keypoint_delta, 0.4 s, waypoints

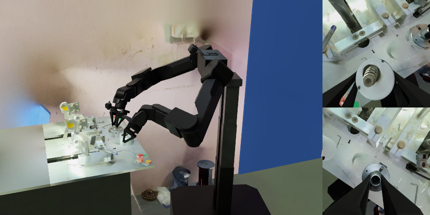R -246 742 1763, -25 90 -35, -80 1 60, 25. L -171 747 1609, -54 83 9, 18 0 98, 68. Base. Camera 812, 0 34 94, 100 0 0

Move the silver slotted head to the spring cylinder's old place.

R499502497518498481476497510 L500498500498501489502501512 B500500500
